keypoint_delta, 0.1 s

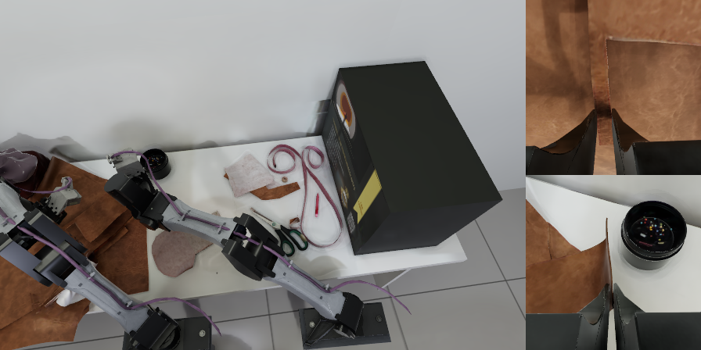R -371 828 476, -43 38 82, 88 1 47, 3. L -609 880 326, 12 99 10, 75 -2 -66, 13. Camera 948, -1 86 51, 100 1 0

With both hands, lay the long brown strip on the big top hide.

R500501498469502483532500517 L500498500490501511511500493
